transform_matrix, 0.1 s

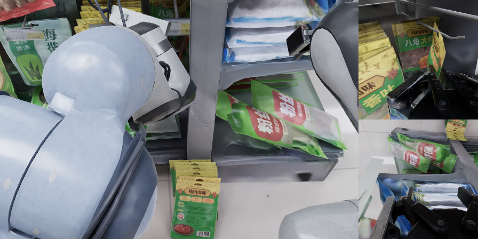R 289 -252 667, 47 -3 -88, -3 100 -4, 88. L 546 21 502, 81 -44 -40, -48 -87 -2, 14. Camera -212 59 1130, 62 -6 -78, -10 -100 0
right matrix: -0.885 -0.026 0.465 0.289 -0.043 0.999 -0.026 -0.252 -0.464 -0.043 -0.885 0.667; gripper: 0.088
left matrix: 0.341 -0.485 0.806 0.546 -0.211 -0.874 -0.437 0.021 0.916 -0.021 -0.400 0.502; gripper: 0.014

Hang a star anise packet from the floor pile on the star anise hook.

right matrix: -0.885 -0.027 0.465 0.289 -0.044 0.999 -0.026 -0.252 -0.464 -0.043 -0.885 0.667
left matrix: 0.343 -0.488 0.803 0.513 -0.221 -0.873 -0.436 0.038 0.913 -0.027 -0.407 0.510; gripper: 0.038
